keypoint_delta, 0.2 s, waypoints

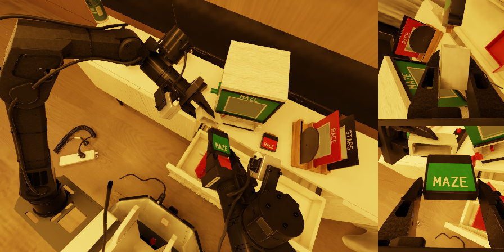R 73 392 96, -11 40 91, 84 52 -13, 56. L 45 400 193, 73 42 -54, -62 74 -26, 22. Camera 919, 0 92 38, 100 0 0

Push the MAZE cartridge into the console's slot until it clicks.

R513523524548540490480491497 L490503519518491519490525508
